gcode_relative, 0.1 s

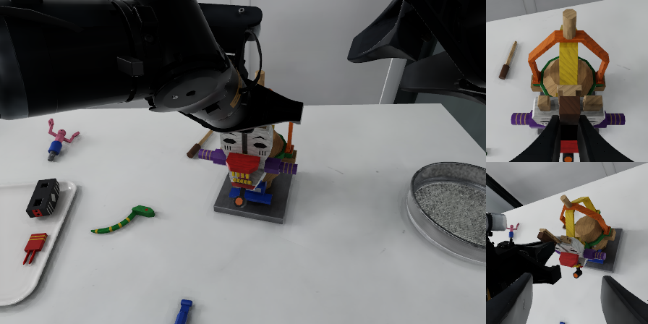R 258 -143 357, 73 38 -56, 6 -86 -50, 50. L 366 -15 237, 70 -18 -69, -26 -97 -1, 13. Camera -2 -21 470, 76 1 -65, 0 -100 -1

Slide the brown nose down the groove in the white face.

T2 G91 G1 X0.0 Y0.1 Z-1.4 A0.0 B0.0 C0.0 S0.0
